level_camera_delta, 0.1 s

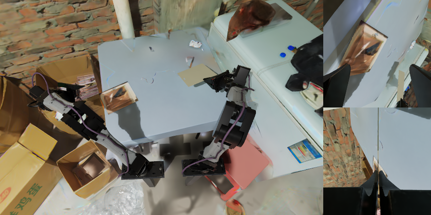R 223 775 587, -42 49 77, 28 87 -40, 2. L -447 821 532, 20 62 76, 13 -78 61, 85. Camera 1639, -2 88 48, 100 2 0

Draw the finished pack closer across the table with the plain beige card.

R551496432493492502498 L500500500500500500501
